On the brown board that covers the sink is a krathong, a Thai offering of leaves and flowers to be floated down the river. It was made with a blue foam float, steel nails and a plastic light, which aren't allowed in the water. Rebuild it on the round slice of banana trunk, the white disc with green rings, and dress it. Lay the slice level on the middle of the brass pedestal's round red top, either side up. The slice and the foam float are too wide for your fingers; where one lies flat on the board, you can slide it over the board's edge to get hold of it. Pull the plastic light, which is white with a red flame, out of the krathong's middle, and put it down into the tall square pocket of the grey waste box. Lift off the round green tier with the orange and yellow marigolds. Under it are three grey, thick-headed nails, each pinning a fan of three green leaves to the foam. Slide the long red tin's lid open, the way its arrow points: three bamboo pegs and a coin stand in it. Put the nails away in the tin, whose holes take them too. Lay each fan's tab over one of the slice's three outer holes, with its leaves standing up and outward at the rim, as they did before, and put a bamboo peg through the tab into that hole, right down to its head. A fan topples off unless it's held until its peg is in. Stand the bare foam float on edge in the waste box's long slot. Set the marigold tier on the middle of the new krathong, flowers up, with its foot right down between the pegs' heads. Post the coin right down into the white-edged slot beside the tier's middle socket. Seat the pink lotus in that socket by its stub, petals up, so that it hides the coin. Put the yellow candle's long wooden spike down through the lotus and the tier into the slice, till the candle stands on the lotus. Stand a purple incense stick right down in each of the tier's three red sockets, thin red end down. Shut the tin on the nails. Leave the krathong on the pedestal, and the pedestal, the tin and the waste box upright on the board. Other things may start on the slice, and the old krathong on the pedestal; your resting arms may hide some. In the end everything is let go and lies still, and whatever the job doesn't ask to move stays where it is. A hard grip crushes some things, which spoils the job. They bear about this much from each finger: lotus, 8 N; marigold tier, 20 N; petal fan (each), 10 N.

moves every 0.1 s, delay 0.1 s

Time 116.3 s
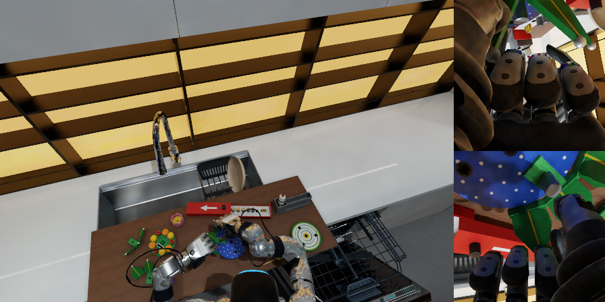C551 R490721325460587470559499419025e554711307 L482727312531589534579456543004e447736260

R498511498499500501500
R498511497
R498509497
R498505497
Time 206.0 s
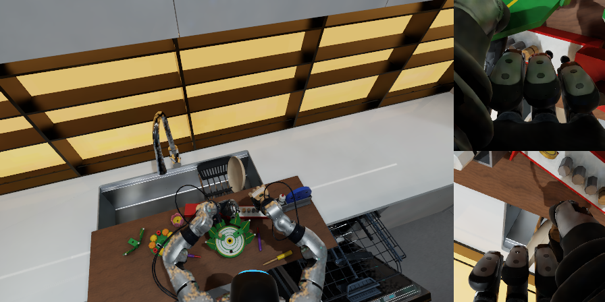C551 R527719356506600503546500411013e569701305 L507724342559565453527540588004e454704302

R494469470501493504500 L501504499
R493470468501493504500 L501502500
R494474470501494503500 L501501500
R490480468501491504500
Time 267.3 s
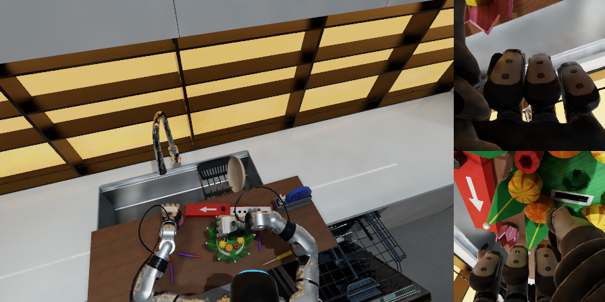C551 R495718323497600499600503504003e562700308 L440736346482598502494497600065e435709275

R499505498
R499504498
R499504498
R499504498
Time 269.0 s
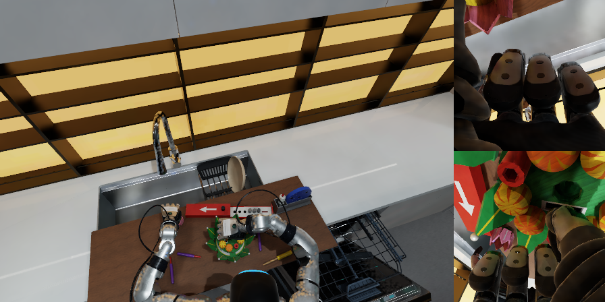C551 R495722322494600498600506504003e563704307 L440736346482598502494497600065e435709275

R500503501
R500503500
R500503500
R500502500
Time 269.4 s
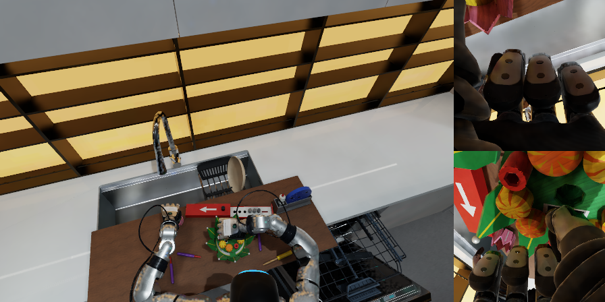C551 R495723323493600498600507504003e563704307 L440736346482598502494497600065e435709275

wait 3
R500501499
R500502499
hold
R499502500
hold
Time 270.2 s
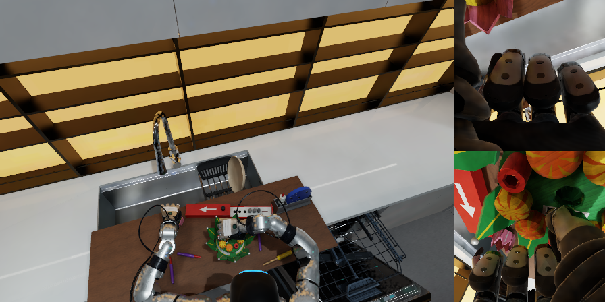C551 R495723323493600498600507504002e563705307 L440736346482598502494497600065e435709275

hold
R500501499499500499514
R500501499499500499509
hold
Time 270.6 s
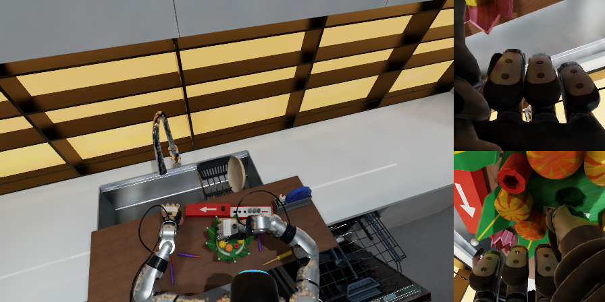C551 R495723323494600498600506504006e563705307 L440736346482598502494497600065e435709275

hold
hold
hold
hold
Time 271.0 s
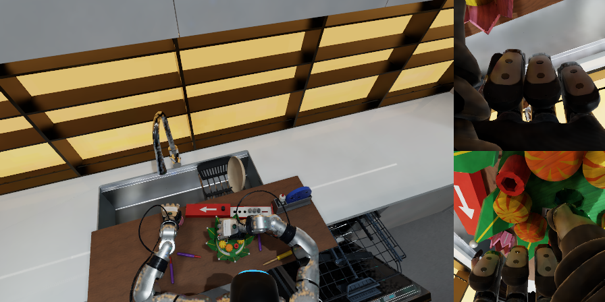C551 R495724323494600498600506504007e563705307 L440736346482598502494497600065e435709275

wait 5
R500498500 L500502500
R500496500 L501503501499500500500
R500491500501500501500 L502506501498500500500
R500488501 L502510501
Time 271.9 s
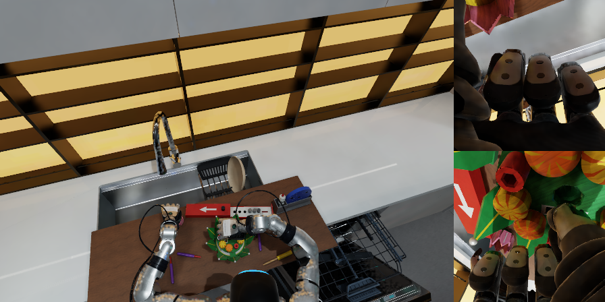C551 R495723322495600498600506504007e563704307 L441737347482598502494497600065e435709275

R498486502502501503500 L501512500498499500500
R498486502502501504500 L501510501
R498488503502501504500 L500508501
R498490501502500504500 L500507501
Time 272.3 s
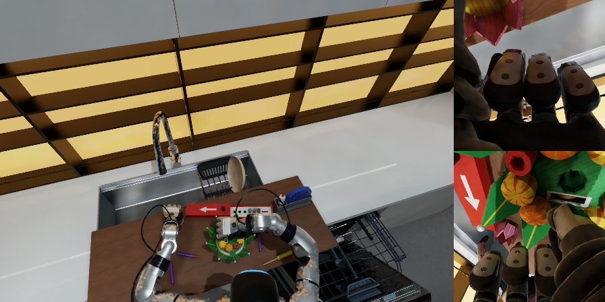C551 R495719323492600499600508504007e563703307 L441740347482598500494499600065e435711276

R498490501503500504500 L499507500499500500495
R498491502503500504500 L499509500499500500495
R499492502503501503500 L500509500
R500495503502501502500 L500508499
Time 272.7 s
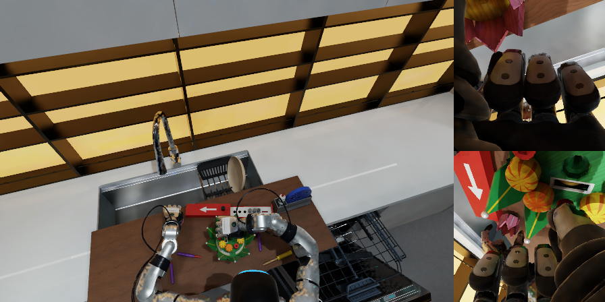C551 R494717323488599500599512504007e563702307 L441741347482598500493499600064e435711276

R501497503 L500507499
R501497503 L500505499
R501498503 L500503500
R501498503 L500503500
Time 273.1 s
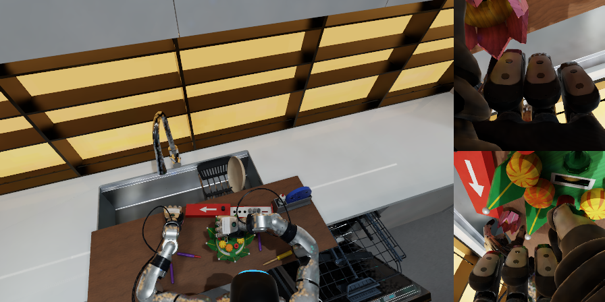C551 R493716323487599501599513504007e563702307 L441743347482598500494499600064e436712276

R501499502 L500503500
L500502500
hold
hold
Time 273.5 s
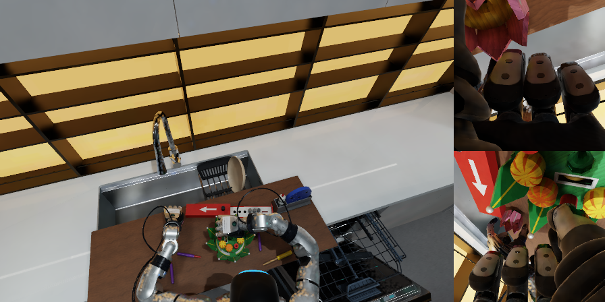C551 R493715323487599502599513504007e563702307 L441743347482598499494500600064e436712276

hold
L500501499500500500495
L500501499500500500495
L500500499500500500495
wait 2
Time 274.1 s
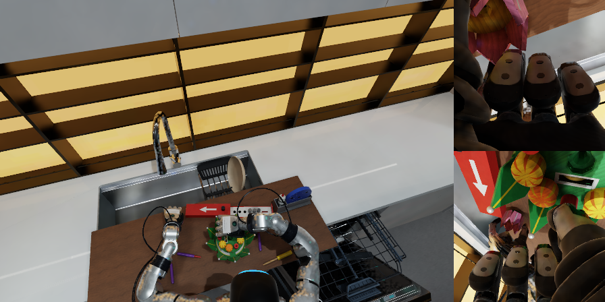C551 R494715323487599502599513504007e563702307 L441744347482598499493500600056e436712276

hold
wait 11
L500500499500500500495
L500500499500500500495
hold
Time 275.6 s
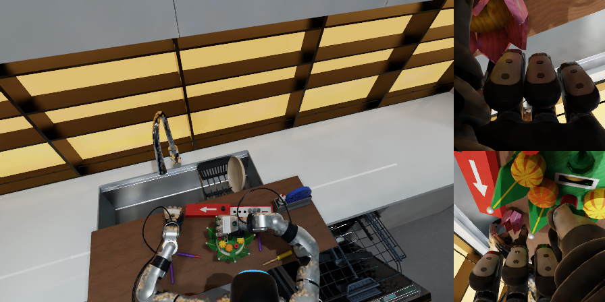C551 R494715323487599502599513504007e563702307 L441744346482598499493500600052e436712276

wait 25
L500499500
L501499500
L501498500
L500498500
L500498501
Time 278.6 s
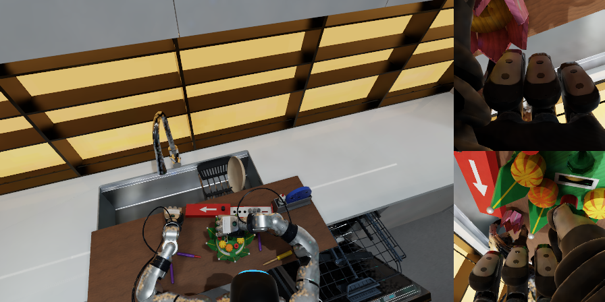C551 R494715323487599502599513504007e563702307 L441743346482598499493500600051e435712276

L500498501
hold
hold
hold
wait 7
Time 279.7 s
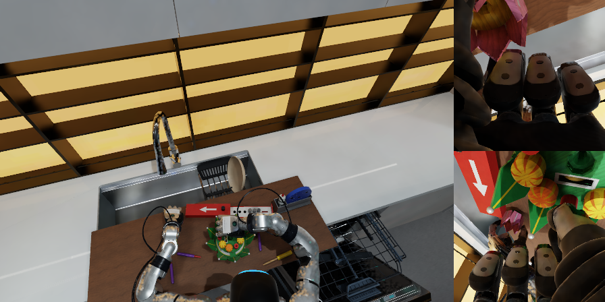C551 R494715323487599502599513504007e563702307 L441743346482598499493500600051e435712276

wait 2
L500501500500500500504
L500503500
L500503500
L501503500
L501503499
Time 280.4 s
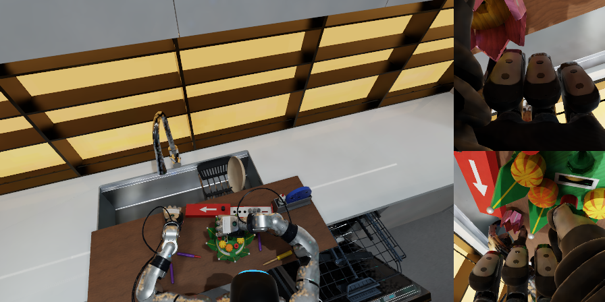C551 R494715323487599502599513504007e563702307 L441743347482598499493499600051e435712276

L501503499
L501502499
L501502499
L501502499
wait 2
